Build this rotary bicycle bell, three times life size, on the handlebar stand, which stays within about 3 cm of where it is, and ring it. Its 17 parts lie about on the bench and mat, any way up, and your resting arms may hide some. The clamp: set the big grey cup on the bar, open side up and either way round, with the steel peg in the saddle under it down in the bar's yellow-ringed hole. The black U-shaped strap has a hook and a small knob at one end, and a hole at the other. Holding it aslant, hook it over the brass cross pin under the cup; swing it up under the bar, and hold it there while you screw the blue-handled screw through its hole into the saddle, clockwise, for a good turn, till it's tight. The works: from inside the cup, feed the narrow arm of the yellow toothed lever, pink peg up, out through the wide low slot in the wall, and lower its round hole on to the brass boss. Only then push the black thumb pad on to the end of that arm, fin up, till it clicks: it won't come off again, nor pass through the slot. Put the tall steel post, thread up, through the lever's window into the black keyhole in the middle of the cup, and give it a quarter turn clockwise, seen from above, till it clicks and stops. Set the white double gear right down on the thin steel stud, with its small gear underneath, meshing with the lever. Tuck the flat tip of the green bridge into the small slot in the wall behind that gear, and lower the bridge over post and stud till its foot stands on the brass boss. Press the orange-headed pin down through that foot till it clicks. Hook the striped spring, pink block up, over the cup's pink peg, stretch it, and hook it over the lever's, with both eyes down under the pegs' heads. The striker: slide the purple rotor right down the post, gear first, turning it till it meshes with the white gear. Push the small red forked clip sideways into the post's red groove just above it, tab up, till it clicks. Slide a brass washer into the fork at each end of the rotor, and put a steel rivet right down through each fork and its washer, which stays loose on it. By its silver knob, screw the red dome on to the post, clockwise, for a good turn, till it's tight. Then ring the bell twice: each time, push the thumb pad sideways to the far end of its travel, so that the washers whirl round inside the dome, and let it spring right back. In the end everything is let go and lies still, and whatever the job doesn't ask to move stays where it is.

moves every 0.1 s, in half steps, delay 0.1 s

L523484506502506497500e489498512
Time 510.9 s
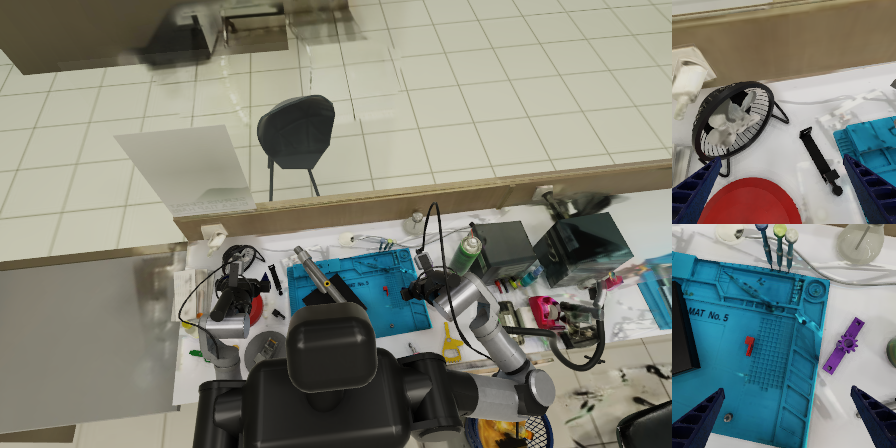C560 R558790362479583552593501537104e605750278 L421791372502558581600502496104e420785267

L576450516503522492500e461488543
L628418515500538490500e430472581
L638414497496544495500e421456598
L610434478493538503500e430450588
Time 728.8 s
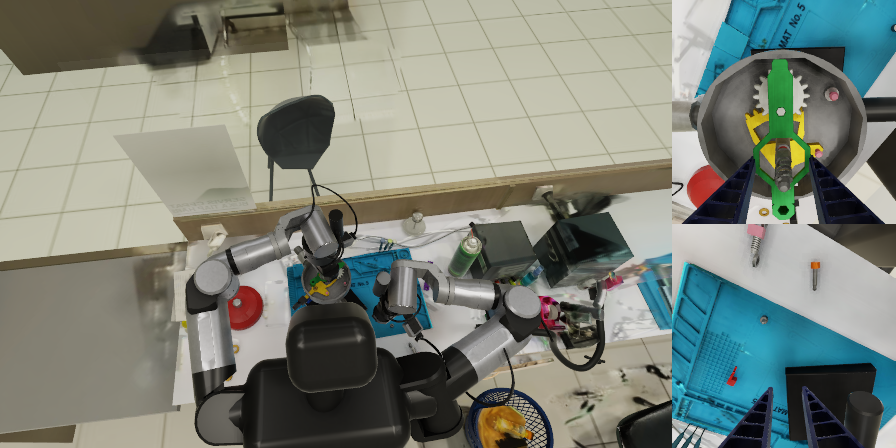C560 R532793335500600500420500440026e598722316 L484776361505600503562499421046e428703328

hold
hold
hold
hold
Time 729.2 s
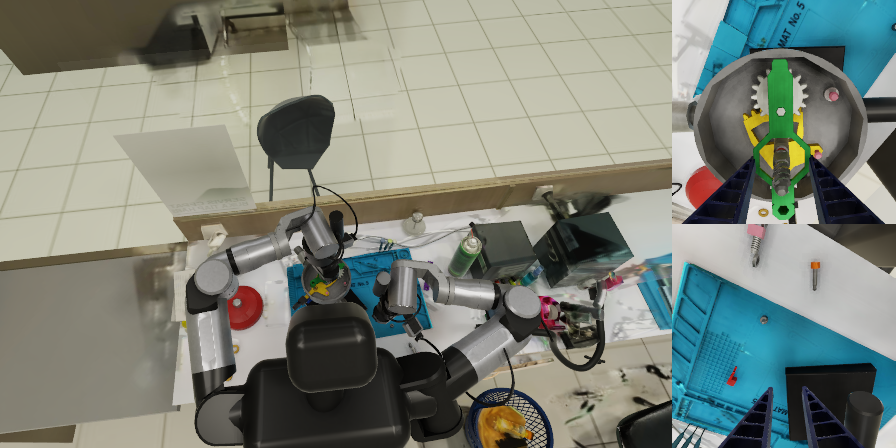C560 R532793335500600500420500440026e598722316 L484777361505600503562499421046e427703328

hold
L499504502
L499510502
L497514501501498498490
L497516498
L497510498
L500504500
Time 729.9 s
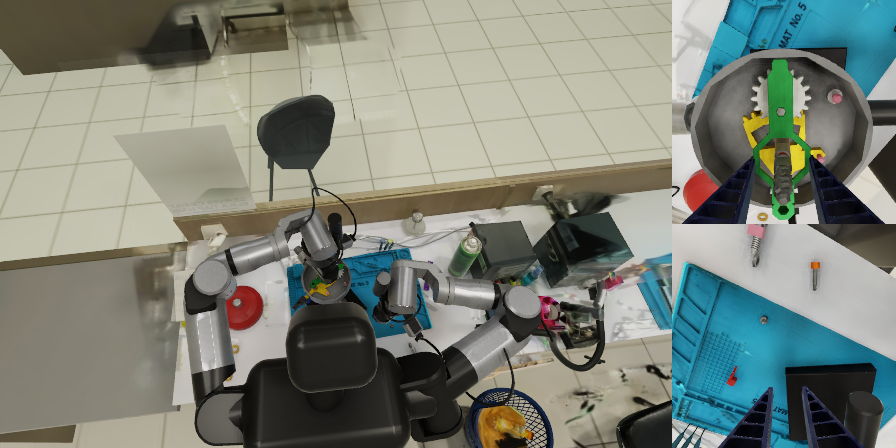C560 R532793335500600500420500440026e598722316 L484779361506600503562499422046e427703328

hold
hold
L501504503
L502504504
L504504505501498498490
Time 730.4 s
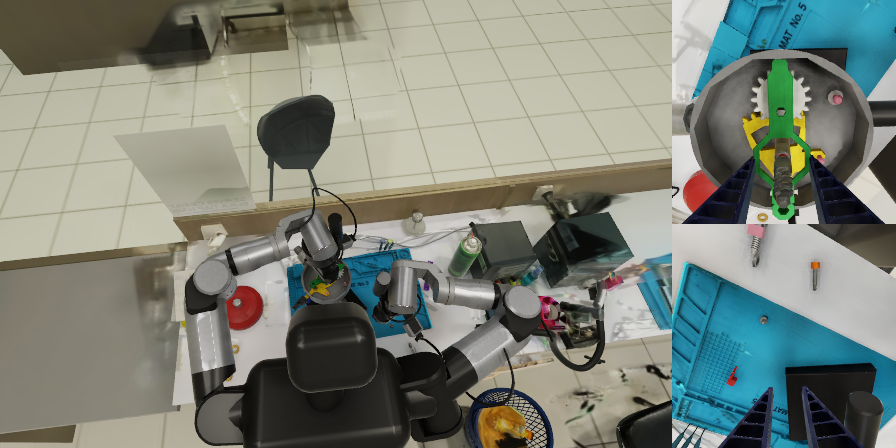C560 R532793335500600500420500440026e598722316 L484779362506600504563499422046e427704328

L505504503
L505504503
L504504505
L502504504
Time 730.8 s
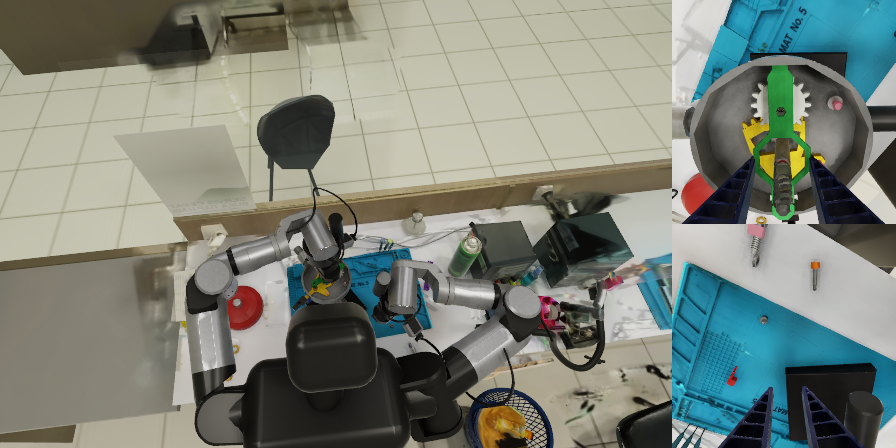C560 R532793335500600500420500440026e598722316 L485779362507600504563499422046e427704328

hold
hold
hold
L500506500506500495490
L498510499510500490490
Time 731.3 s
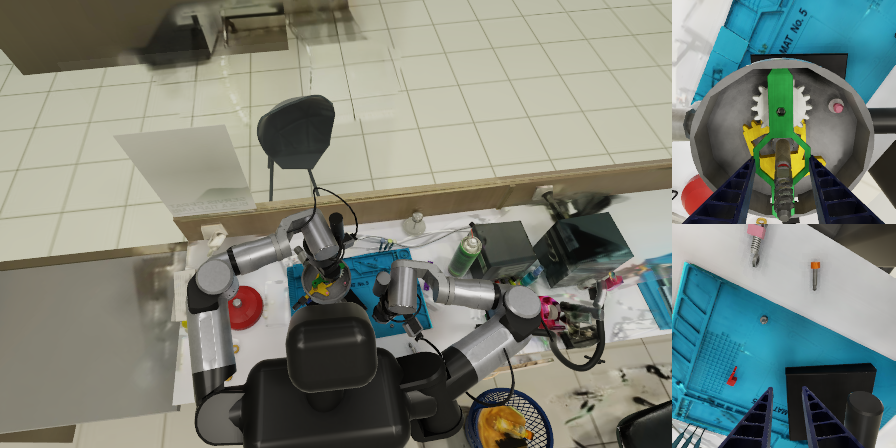C560 R532793335500600500420500440026e598722316 L486780363508599506563499422046e426704328

L495510497510502490490
L498510496508502488490
L499508497507500490490
L499510497506500492490
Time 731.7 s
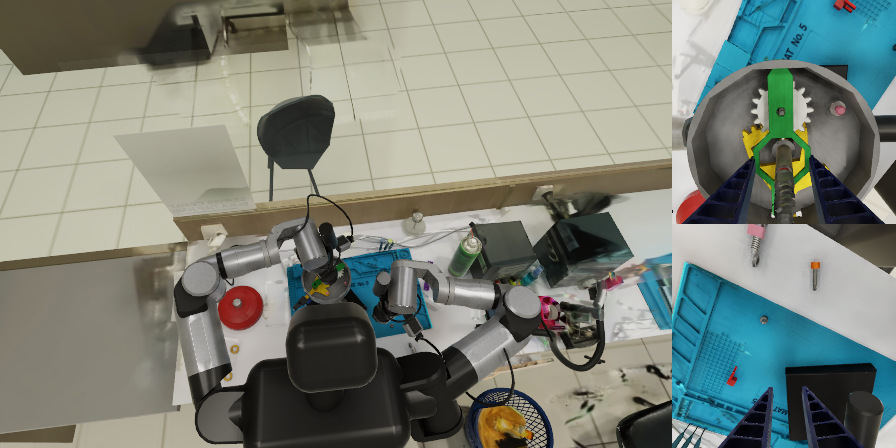C560 R532793335500600500420500440026e598722316 L485782363517598513563499422046e418705327

L499510497508500491490
L498510499508500491490
L497506498503500495490
L497502498
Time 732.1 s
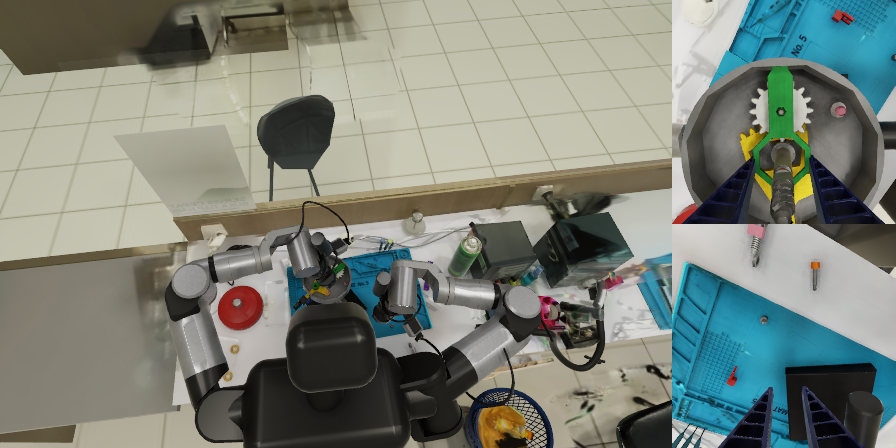C560 R532793335500600500420500440026e598722316 L485783362521596517563500422046e414706326

hold
hold
L498502499500500500514
L498502499500500500510
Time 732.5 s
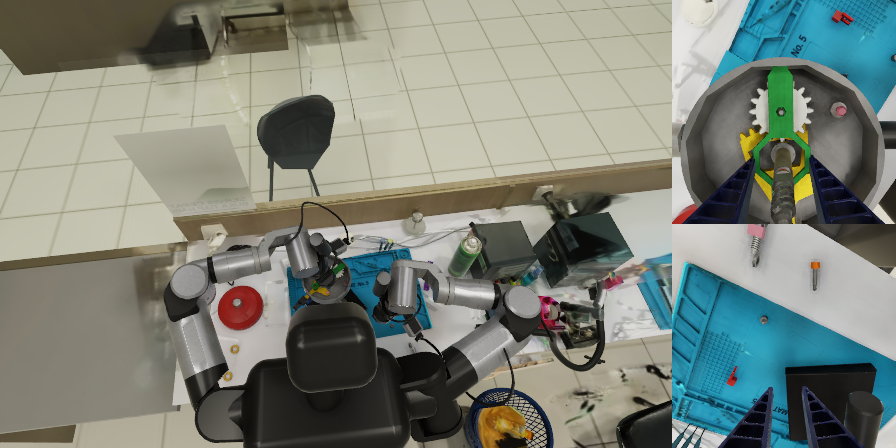C560 R532793335500600500420500440026e598722316 L485783362522596517563499422046e414706326

L500502500500500500508
hold
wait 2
L487462494501500498500
L475426487502498497500
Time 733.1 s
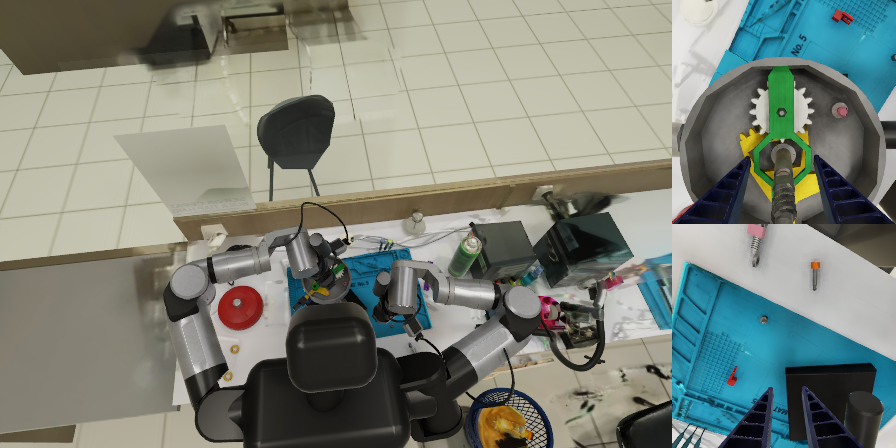C560 R532793335500600500420500440026e598722316 L483780361522596517563499423055e407704322

L452410492515494486500
L436418490522492474500
L430428493524490473500
L439434497522490471500
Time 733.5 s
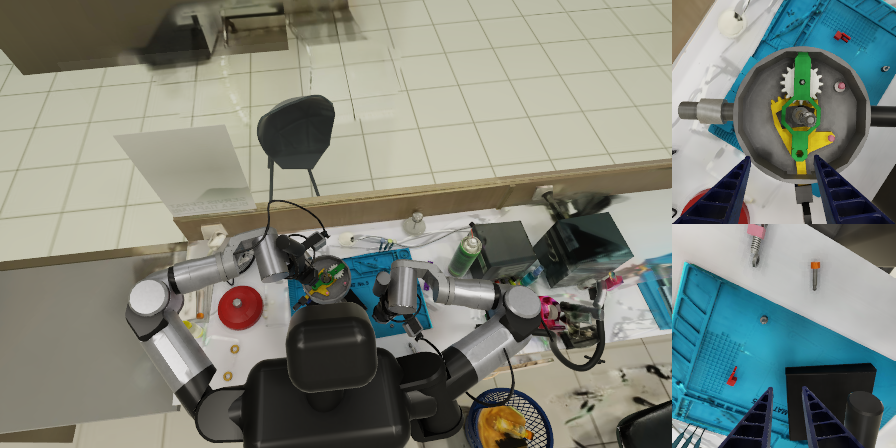C560 R532793335500600500420500440026e598722316 L470763361536587533569499427055e392700310

L466450521523490470500
L488466543523488470500
L521484548520490475500
L539496549516492480500
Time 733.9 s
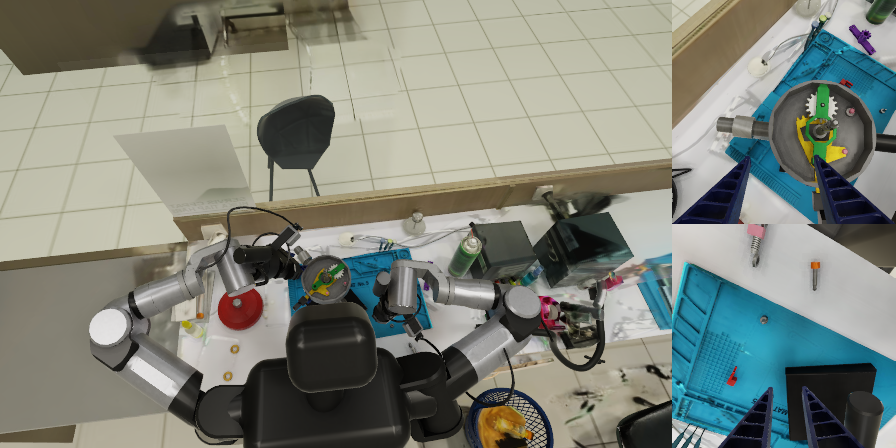C560 R532793335500600500420500440026e598722316 L470756370549572550574496433055e382701302

L549502541514494483500
L552502538514492480500
L560502533514494480500
L558504525512496482500
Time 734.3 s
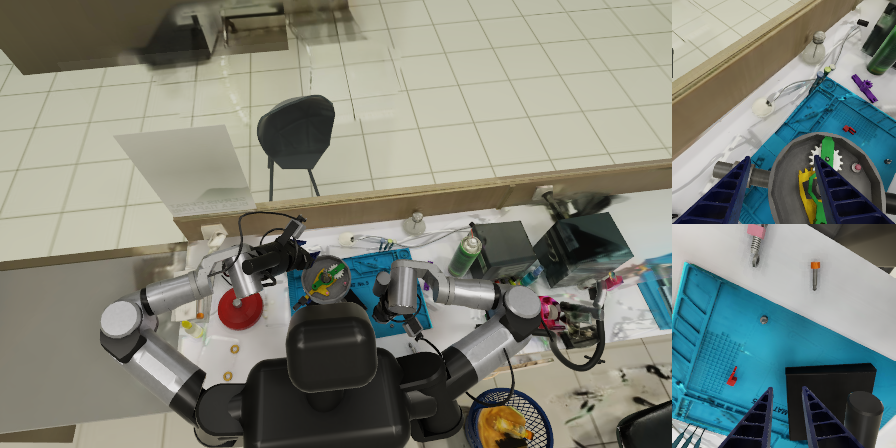C560 R532793335500600500420500440026e598722316 L480756378554560559577493436055e384705306

L537502513507498490500
L532502510506498492500
L533496515508496491500e515536520
L531502511506496492500
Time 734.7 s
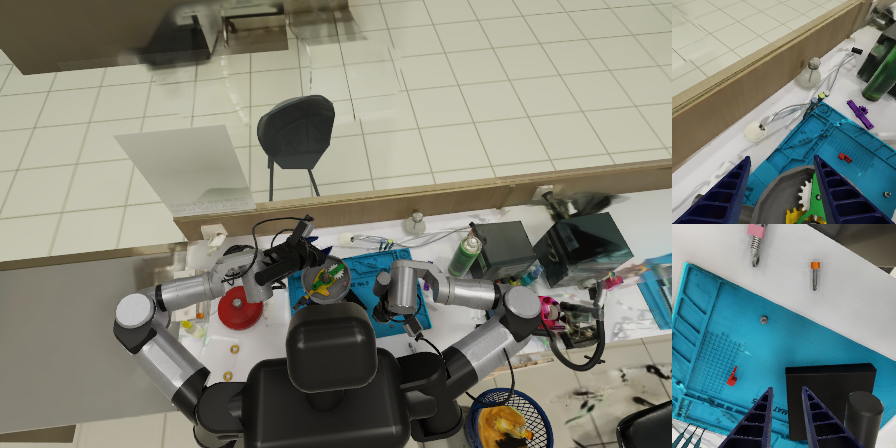C560 R532793335500600500420500440026e598722316 L488756382557551564578491438055e388712311

L525498510506496492500
L519498508505498493500
L515500506503498495500
L514498507
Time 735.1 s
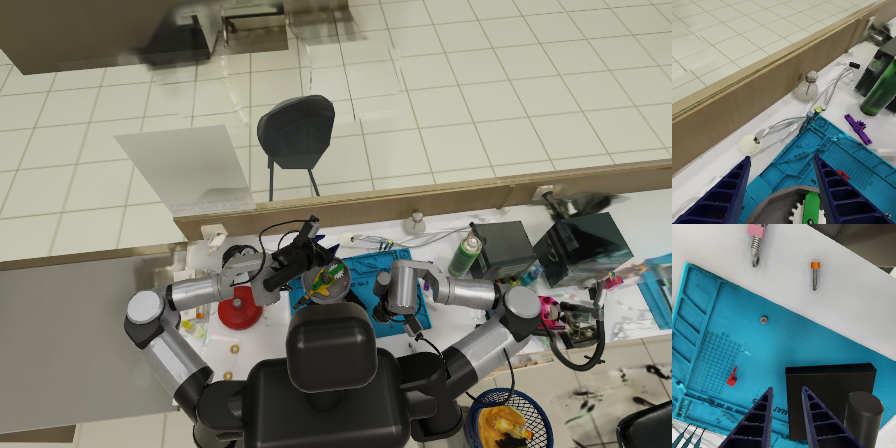C560 R532793335500600500420500440026e598722316 L491756383558547566578489439055e390717313

L513500506502498497500
L510496510505498496500
L511500505
L509498504502498497500
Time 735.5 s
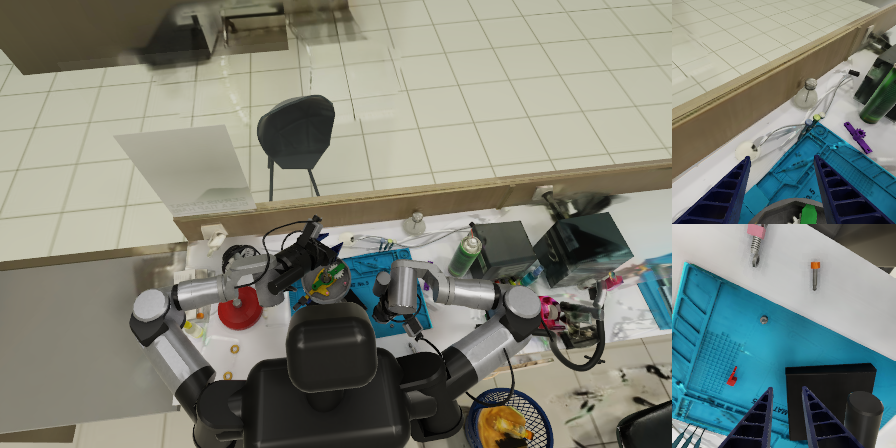C560 R532793335500600500420500440026e598722316 L494756385559544568579489439055e391719315

L505498503
hold
hold
hold
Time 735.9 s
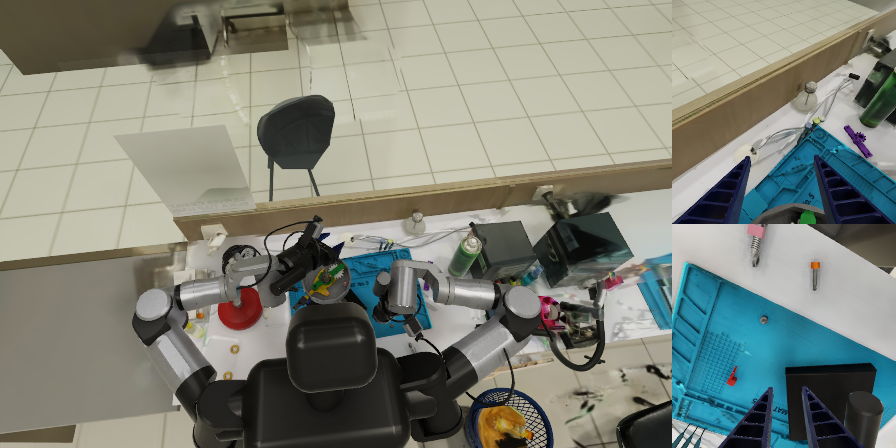C560 R532793335500600500420500440026e597723317 L494756385558543569579489440055e392720315

R497514493496500499500e493510507
R491550477485502494500e477534523
R489590452471502485500e455562537
R493614432464498478500e438576545
R500614422465494474500e431576537
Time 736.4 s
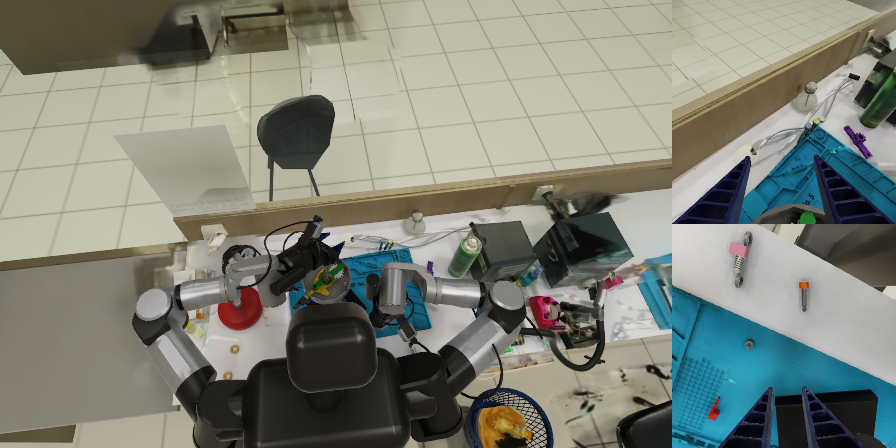C560 R530809327509598483420497441026e591732322 L495756385558543569579489440055e392720315

R508596428473494472500e436564529
R509560451485494480500e454540517
R508524481494496491500e481514506
R503506499
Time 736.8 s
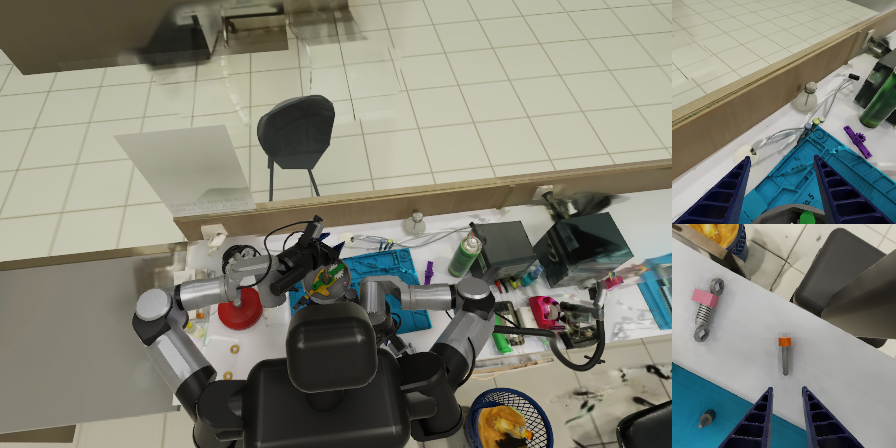C560 R532822316523593471422500438026e582741327 L495756385559543569579489440055e392720315

R499500502
hold
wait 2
R506522495e503506495
R516560480502500501500e511518483
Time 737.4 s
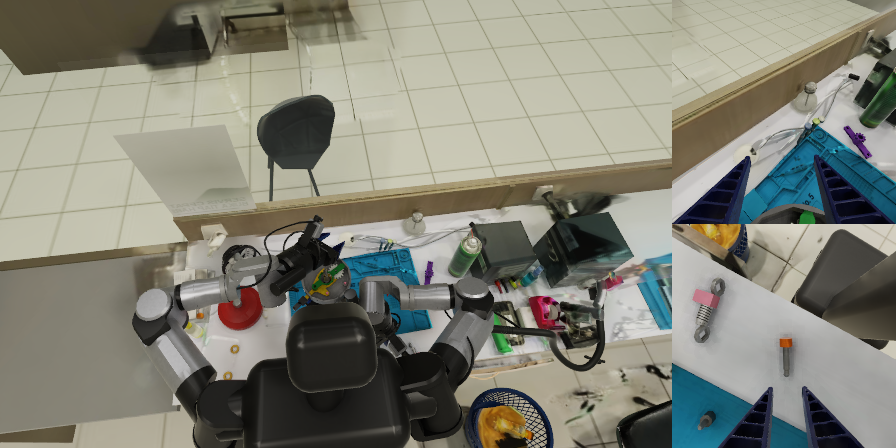C560 R532823317523593472422501438026e582742326 L495756385559543569579489440055e392720315

R522568471e515522479
R517536478e509512487
R506508495
hold
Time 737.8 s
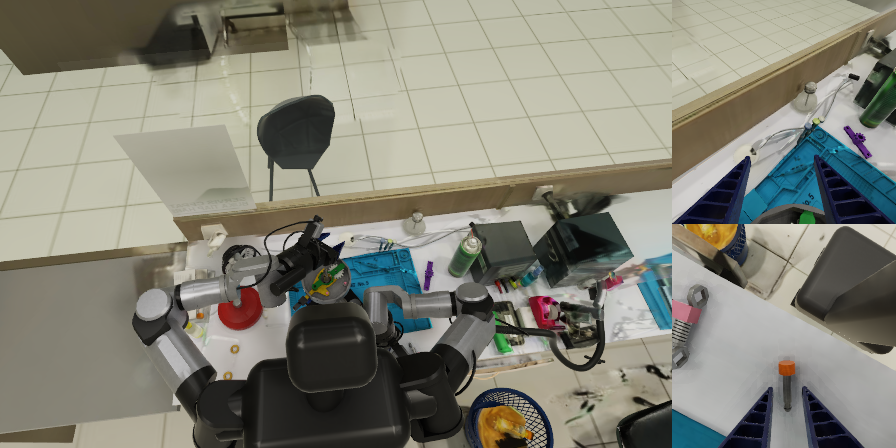C560 R534832313523593472422501438026e583744324 L495756385559543569579489440055e392720315

hold
hold
R500502500500500500474
R498502499500500500474
R498500499500500500487
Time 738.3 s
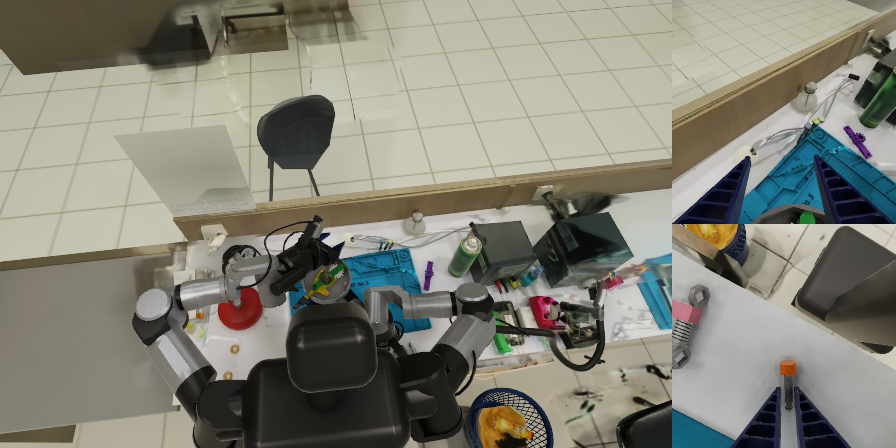C560 R534832313523593472422501438006e583744324 L495756385559543569579489440055e392720315

R500500500500500500495
R500500500500500500495
R500500500500500500495
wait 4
R500480500e503490502
R501442498e509468508
R501432503e509460511
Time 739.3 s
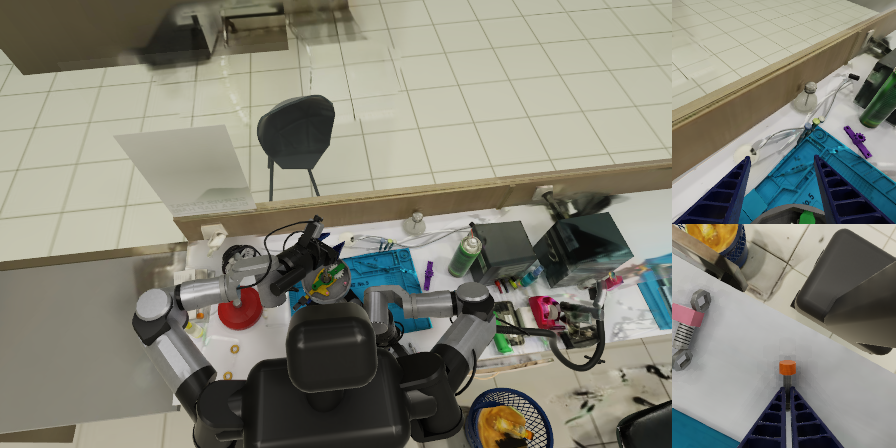C560 R535827312523593471421500438006e584743324 L495756385559543569579489440055e392720315

R499462504e505478506
R499490502
hold
hold
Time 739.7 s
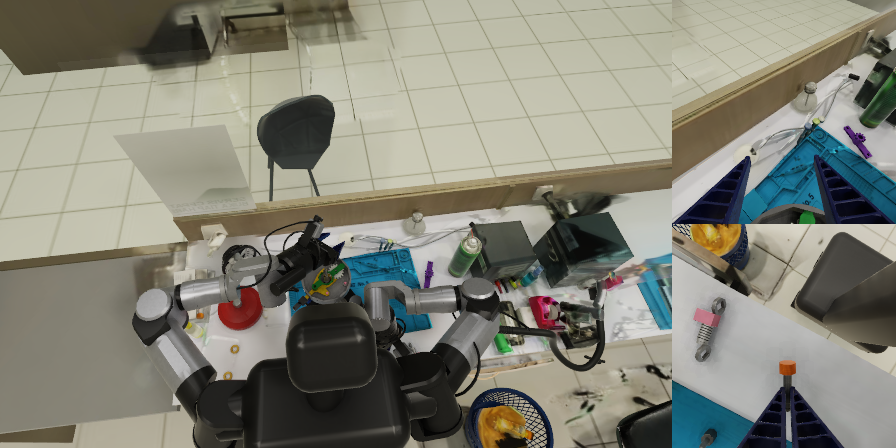C560 R535822313523593472422500438006e585738325 L495756385559543569579489440055e392720315

hold
R504500501498502499495e500498500
R515498503496506495495e503490502
R530494509491514489495e505480503
R541488514486522488495e509470504
R547480520483530486495e513462502
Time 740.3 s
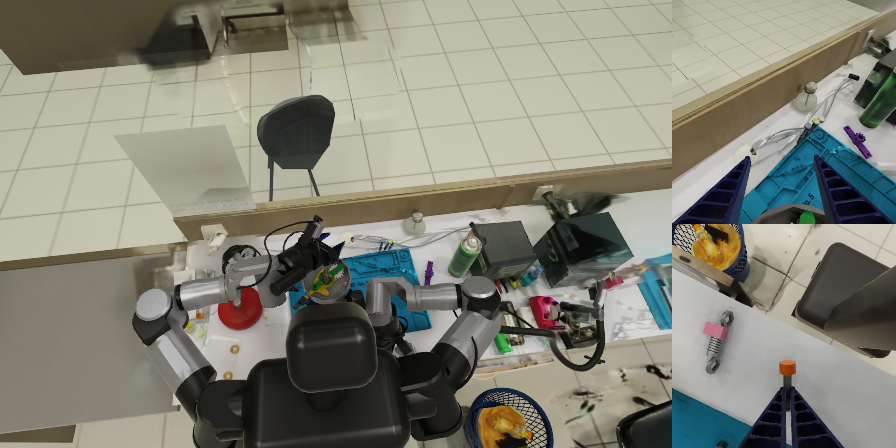C560 R540820313525590463417501445006e586735326 L495756385559543569579489440055e392720315

R545472526482536488495e512456503
R538464533482544490495e513450502
R527456542485550494495e516448499
R514448553487556501495e515446496
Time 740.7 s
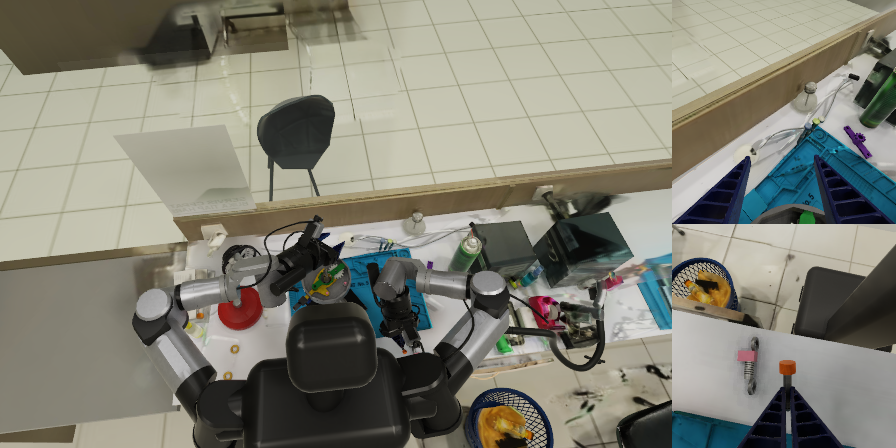C560 R547813318516581444404500472006e589726325 L495756385559543569579489440055e392720315

R503440567490558508495e517446490
R495434581497560512495e515448489
R488430591502560518495e516452484
R489426597505556521495e516456484
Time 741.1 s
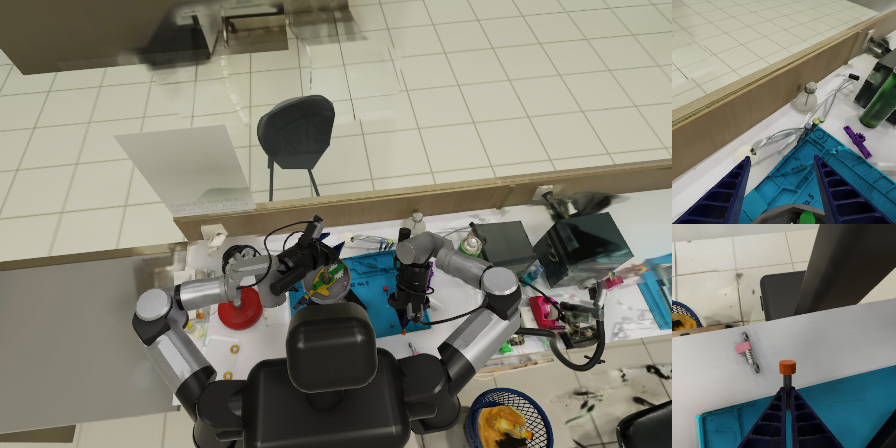C560 R545797335479578441403488520006e593714323 L495756385559543569579489440055e392720315

R493426599510550521495e513462485
R495428596511544522495e510466485
R500436582511536520495e509474487
R505450564510526514495e507482490
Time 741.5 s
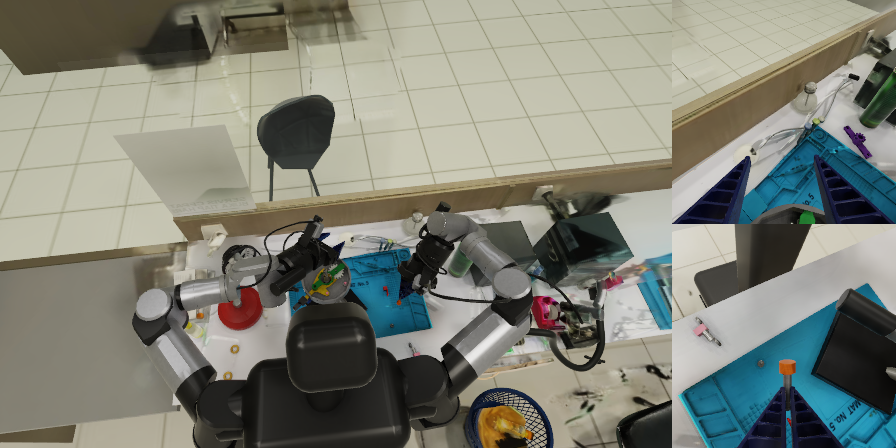C560 R543784350454576454414473543006e595709320 L495756385559543569579489440055e392720315

R503470538507516507495e505488493
R503488517503506502495e502494497
R502498504
hold
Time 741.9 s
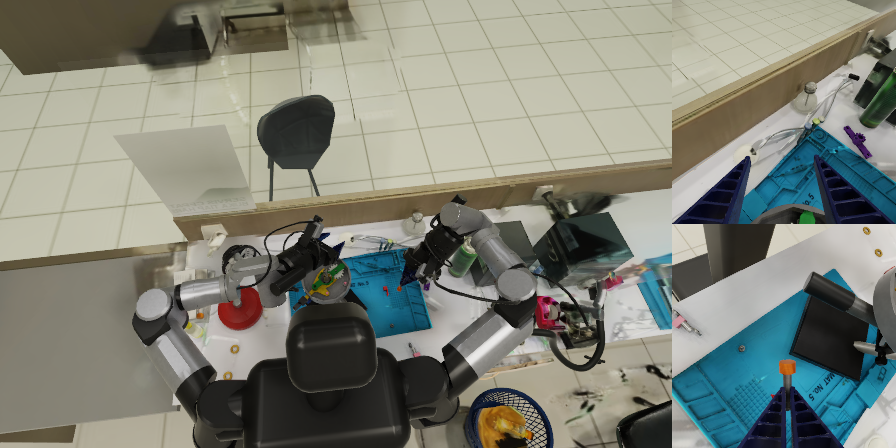C560 R544780355448576460418469548006e595707319 L495756385559543569579489440055e392720315

hold
hold
R473494525502508504495e492502509
R408476585509526516495e471506531
R342446646514544529495e448508552
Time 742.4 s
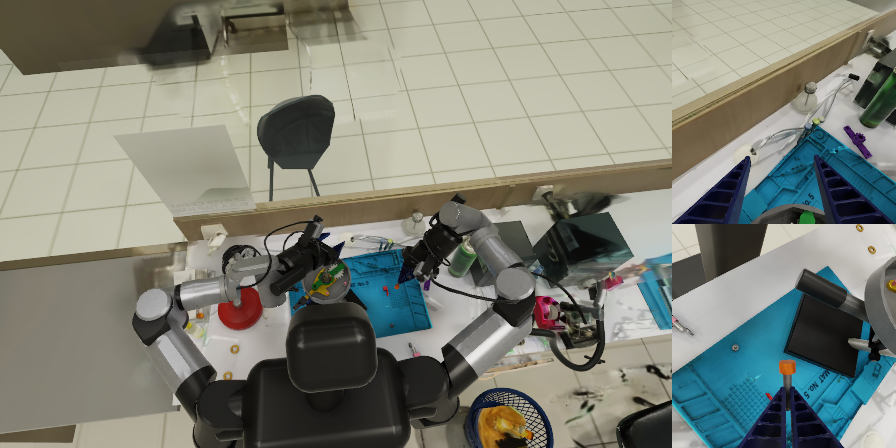C560 R536779363441574466424464554006e592707322 L495756385559543569579489440055e392720315

R315418671513552538495e431506559
R333408655510548536495e431504552
R394434602503532524495e450500534
R457468541500512510495e478500514
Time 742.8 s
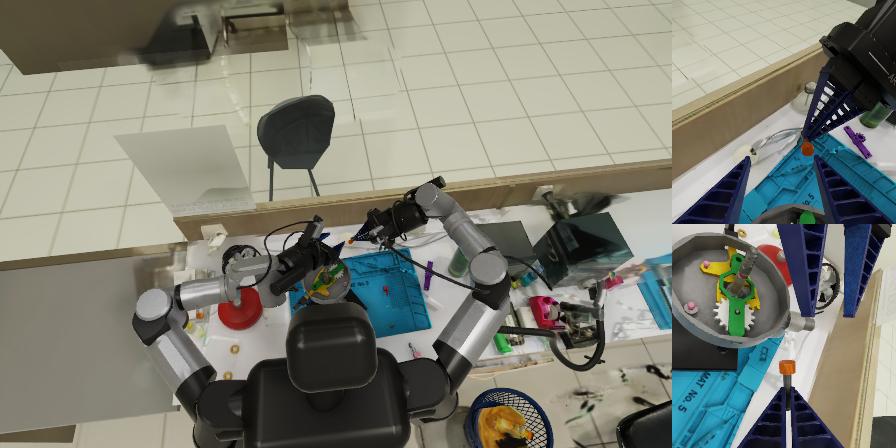C560 R502763392419558493455446571006e582708331 L495756385559543569579489440055e392720315

R497496512
hold
hold
hold
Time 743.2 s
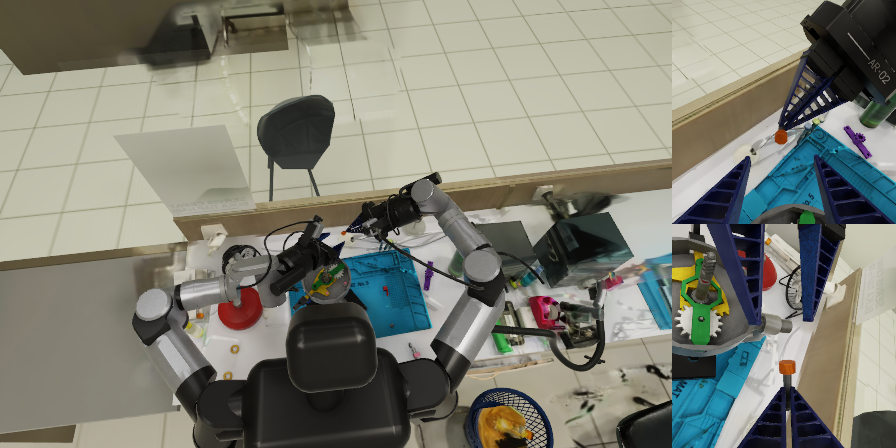C560 R502762393419558494456446572006e580709332 L495756385559543569579489440055e392721315

hold
L504506508498500499477
L510510517497500501477
L511514520497500501487
L510510517
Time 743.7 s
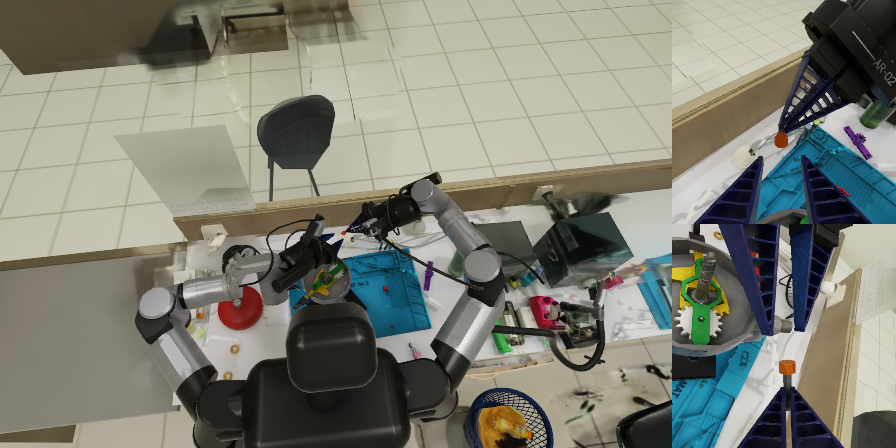C560 R502762393418558494456446572006e580709332 L497758387559544568579487440033e394721317

L508510513
L507508512
L507506512
L507506512
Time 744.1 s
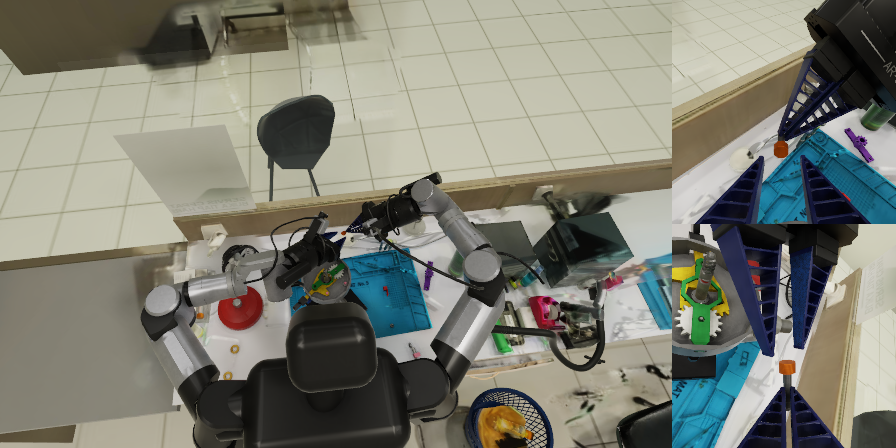C560 R502762393418558494456446572006e580709332 L498759389559544568579487440033e396722318

L508504510
L504504508
L501502506
hold
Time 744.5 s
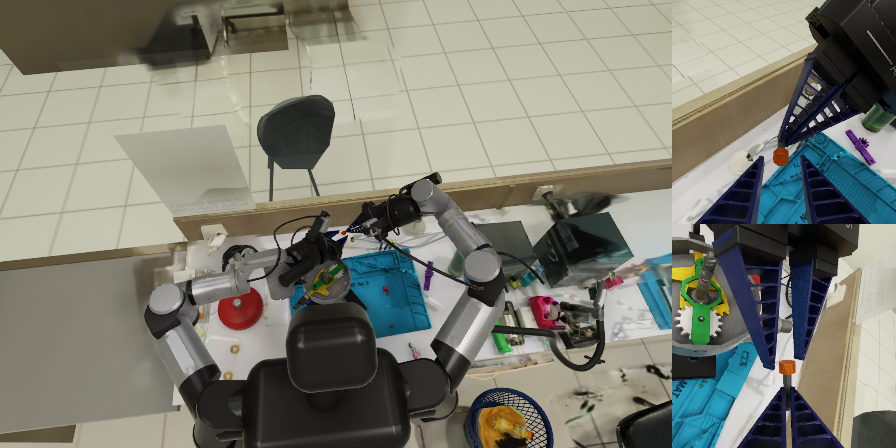C560 R502762393418558494456446572006e580709332 L499760391559544568579487440033e397723319

hold
hold
L499500502499500502468
L500500500500500500468
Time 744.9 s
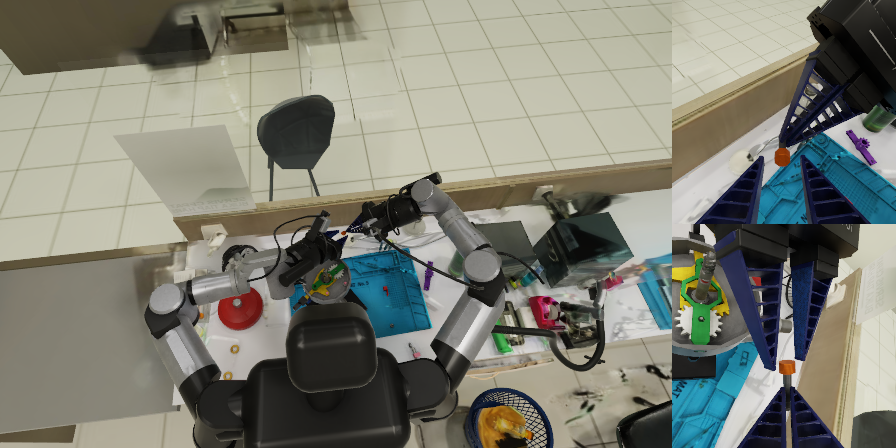C560 R502762393418558494456446572006e580709332 L499760391559545568579487440019e397723319

L500500500500498500482
L500502500500498500489
L500500500500500500489
L498500499500500500489
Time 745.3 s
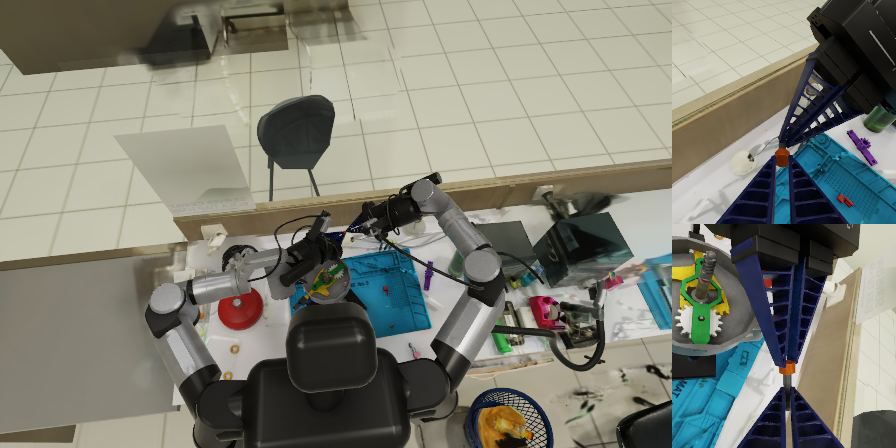C560 R502762393419558494456446572006e580709332 L499760391558544568579488440012e398723319

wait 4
R498500499502500501514
R500500500502500501514
R501500498500500500511
hold
